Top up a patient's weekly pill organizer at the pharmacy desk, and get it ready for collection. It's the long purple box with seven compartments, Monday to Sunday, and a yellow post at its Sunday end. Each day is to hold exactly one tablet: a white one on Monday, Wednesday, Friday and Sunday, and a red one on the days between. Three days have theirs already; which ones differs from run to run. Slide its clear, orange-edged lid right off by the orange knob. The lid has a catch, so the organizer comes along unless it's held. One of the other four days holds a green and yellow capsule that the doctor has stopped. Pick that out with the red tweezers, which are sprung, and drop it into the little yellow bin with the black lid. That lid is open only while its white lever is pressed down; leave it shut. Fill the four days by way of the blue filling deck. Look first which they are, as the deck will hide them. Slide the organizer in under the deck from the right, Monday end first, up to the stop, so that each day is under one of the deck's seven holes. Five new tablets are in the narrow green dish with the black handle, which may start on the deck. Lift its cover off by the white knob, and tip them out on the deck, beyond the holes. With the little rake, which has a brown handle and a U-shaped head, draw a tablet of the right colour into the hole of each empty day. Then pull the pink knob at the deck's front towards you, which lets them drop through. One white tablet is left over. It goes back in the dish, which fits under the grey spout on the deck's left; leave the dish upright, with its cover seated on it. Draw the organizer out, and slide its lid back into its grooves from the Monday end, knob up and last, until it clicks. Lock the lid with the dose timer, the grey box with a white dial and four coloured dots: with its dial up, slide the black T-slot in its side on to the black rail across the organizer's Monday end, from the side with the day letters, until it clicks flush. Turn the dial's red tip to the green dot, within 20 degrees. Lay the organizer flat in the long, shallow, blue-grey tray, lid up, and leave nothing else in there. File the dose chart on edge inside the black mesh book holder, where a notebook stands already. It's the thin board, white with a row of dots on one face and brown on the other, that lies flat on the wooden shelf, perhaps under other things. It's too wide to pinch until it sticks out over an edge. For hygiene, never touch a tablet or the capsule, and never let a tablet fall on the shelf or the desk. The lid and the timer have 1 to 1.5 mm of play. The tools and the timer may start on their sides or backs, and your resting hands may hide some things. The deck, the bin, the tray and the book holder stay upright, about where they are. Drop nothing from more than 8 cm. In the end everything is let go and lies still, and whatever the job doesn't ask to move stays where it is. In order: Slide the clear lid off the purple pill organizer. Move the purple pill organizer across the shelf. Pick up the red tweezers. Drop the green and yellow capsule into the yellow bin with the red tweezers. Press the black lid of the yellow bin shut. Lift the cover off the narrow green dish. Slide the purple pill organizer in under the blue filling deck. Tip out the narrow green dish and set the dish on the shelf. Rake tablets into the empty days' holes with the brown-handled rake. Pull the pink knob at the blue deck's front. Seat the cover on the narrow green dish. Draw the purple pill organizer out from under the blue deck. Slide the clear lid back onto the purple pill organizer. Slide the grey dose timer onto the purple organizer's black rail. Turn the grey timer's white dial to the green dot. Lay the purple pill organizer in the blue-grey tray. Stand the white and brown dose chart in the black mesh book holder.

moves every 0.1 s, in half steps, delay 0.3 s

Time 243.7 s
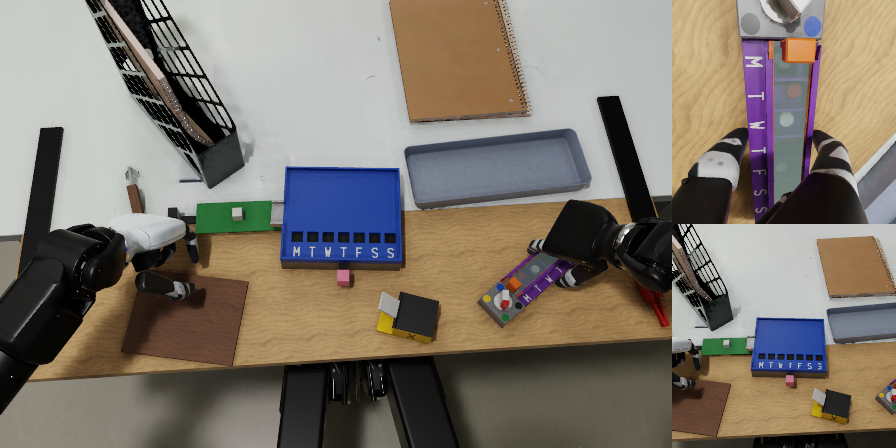C565 R578720337491599512436485575051e618627288 L449711328553583482499522598035e400670263

L498518502498496498500
L500512500
L500508500
L500506500e507512496
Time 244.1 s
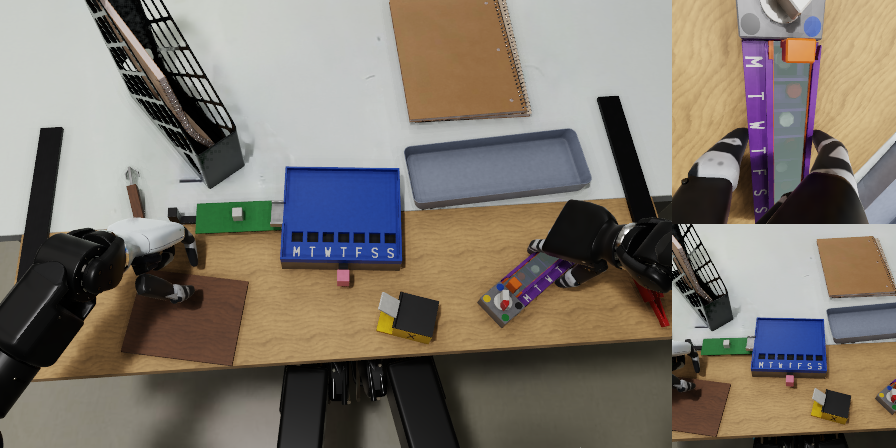C565 R578720337491599512436485575051e618627288 L448714328554582482498523597035e400671262

L500504500
L504506499
L502506500
L500504500
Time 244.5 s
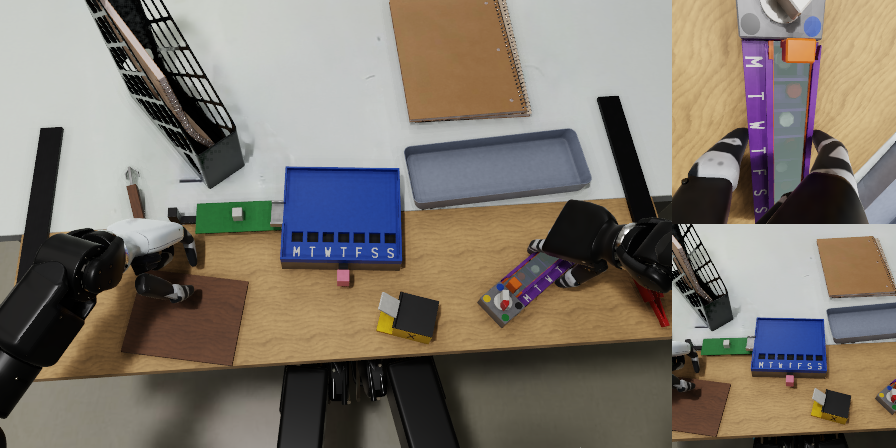C565 R578720337491599512436485575051e618627288 L448714329554582482497523597035e401672262

hold
hold
hold
hold
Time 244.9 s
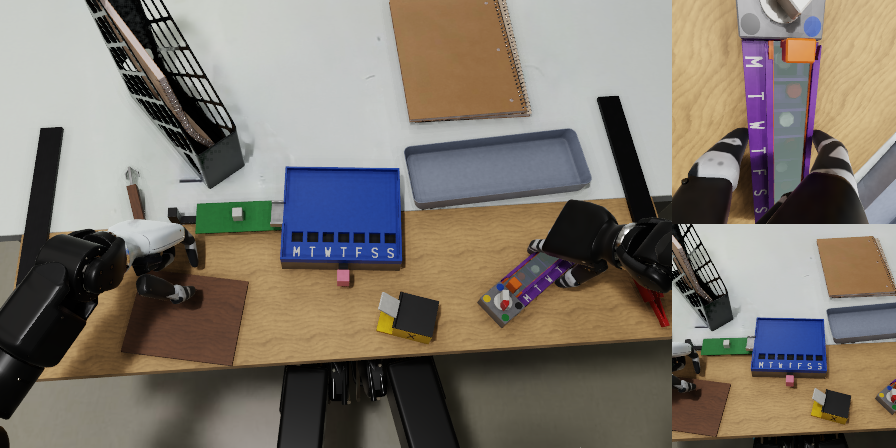C565 R578720337491599512436485575051e618627288 L448715328554582482497524597035e401673262

hold
R500478498500500500460 L500516500
R500454498 L500530500502500502500
R495436524502506502490 L502532500
R488430549504514501490 L503528495
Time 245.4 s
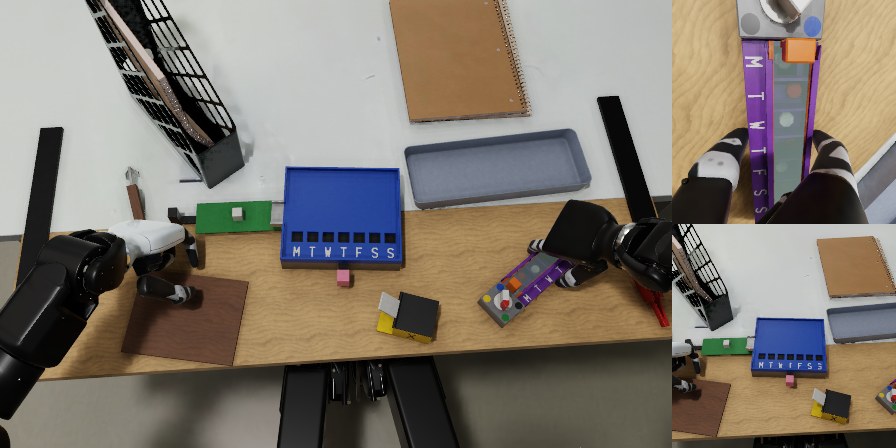C565 R578720336491599511436486575051e618626288 L448715329554582482497523597036e402673262

R488452539504510501490 L502516498
R483466548504512501490 L500506490
R480474559502520500490 L498500482e498514482
R478476560504518499490 L496500478e498514480
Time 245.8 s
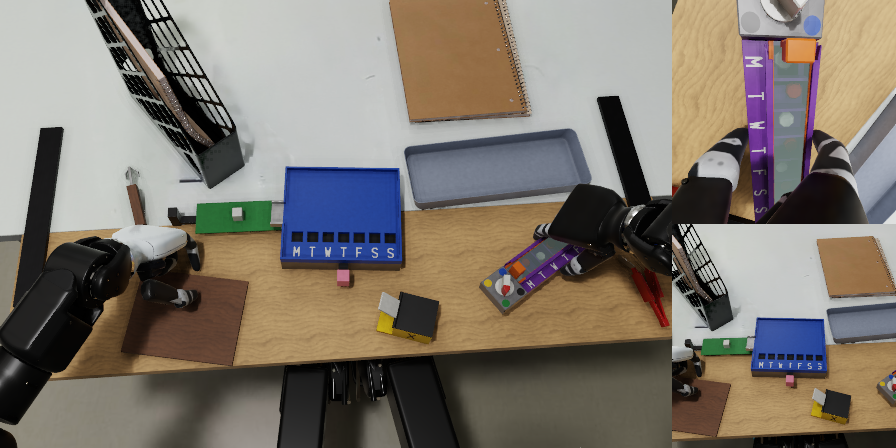C565 R578711339492599511440486579051e617621288 L448720329554582483496523597036e402675260

R468484562504516499490 L497502476
R469496568502520500490 L499502474
R469500559502516500490e459528527 L498502478
R467506558500516500490e452534526 L494502479
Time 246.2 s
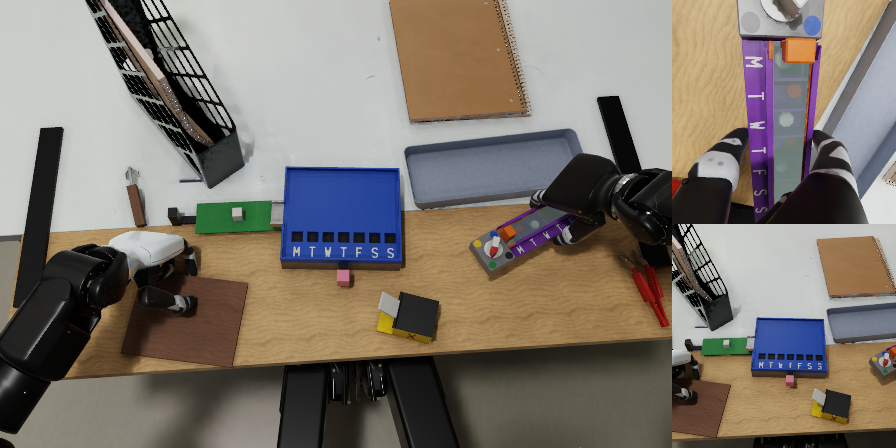C565 R576707349493599513451486586051e612620291 L447720326554583483496522597036e402677258

R472512563498522500490 L493502477
R475510556500520500490 L493502477
R465506550502514500490 L494502479e498510482
R468506545500512500490 L492502481e501512484
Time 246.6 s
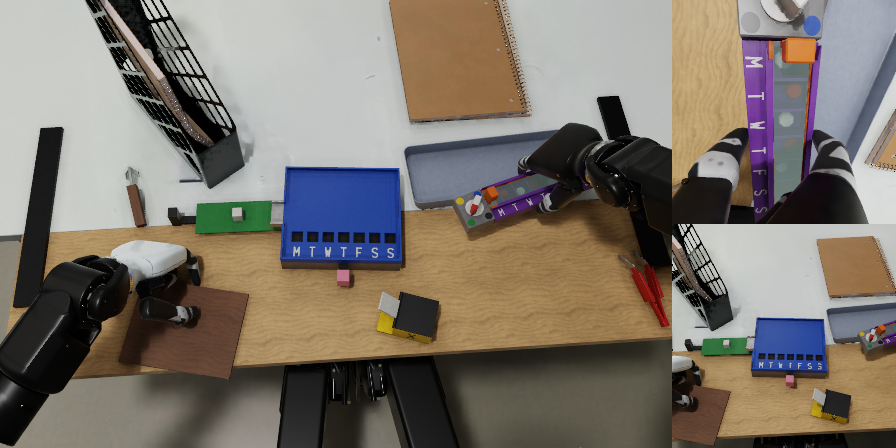C565 R572706362495599514465485592051e604624296 L448720323554582483497522597036e401678255

R472506541500512500490 L496502482
R474506532500510500490 L499502484
R476506523500506500490 L500502488
R483504516 L498500492
